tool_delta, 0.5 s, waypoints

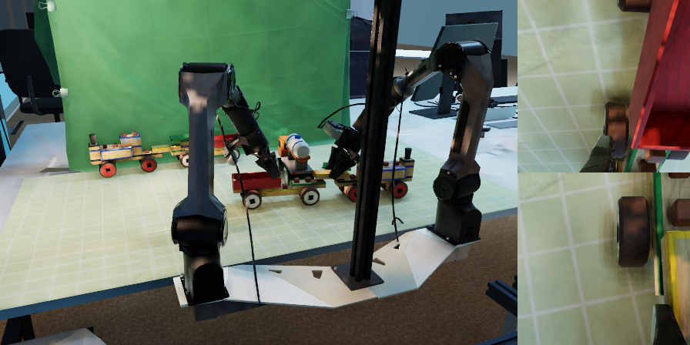R 203 414 1080, -54 84 -8, -16 -1 99, 31. L 33 399 1057, 48 88 7, -17 1 99, 72. Camera 499, 0 36 93, 100 0 0

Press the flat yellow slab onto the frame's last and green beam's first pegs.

R498502502498494499488 L500500500500500500501
